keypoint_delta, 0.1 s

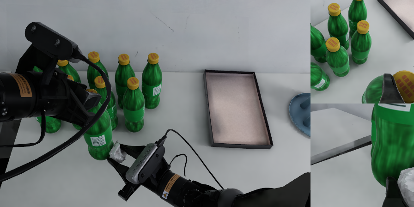R -59 565 238, -82 20 54, 55 0 83, 33. L -98 364 259, 44 72 54, 80 -3 -60, 27. Camera 721, 4 83 56, 100 -5 0

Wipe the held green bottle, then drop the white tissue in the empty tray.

R502499499503502504496502495 L500500500478501516522499483
